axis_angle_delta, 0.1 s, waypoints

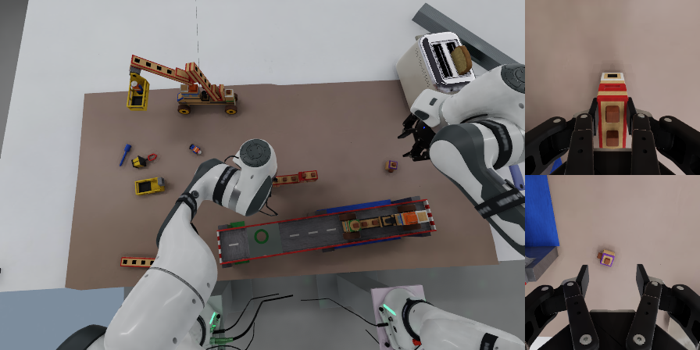R 558 -314 237, 1 0 -100, 100 8 1, 57. L 498 109 87, 1 -10 -99, 100 5 0, 32. Camera 324 140 934, 23 -2 -97, -5 -100 1

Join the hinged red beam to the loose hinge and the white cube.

right position: 0.0 0.0 0.0; rotation: 0.60 0.78 -0.18 0.2; gripper: 5.7
left position: -0.1 0.0 -0.3; rotation: -0.02 0.05 1.00 0.5; gripper: 0.0
